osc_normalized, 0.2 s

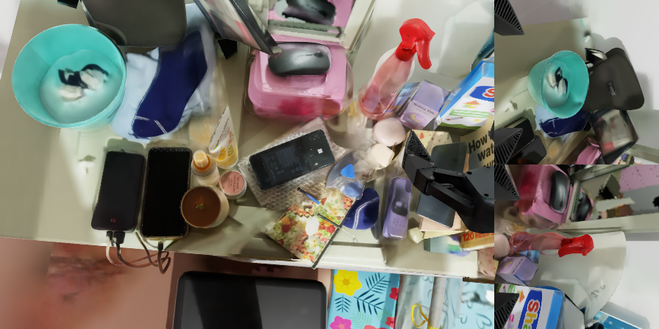R 377 -220 224, 79 14 -59, 21 -98 4, 103. L 268 447 227, 76 -30 -58, -38 -93 0, 103. Camera 177 30 731, 24 2 -97, 9 -100 0

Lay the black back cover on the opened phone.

[0.034, 0.033, -0.017, -0.054, 0.025, 0.114, -1.00, 0.000, 0.000, 0.000, 0.000, 0.000, 0.000, -1.00]
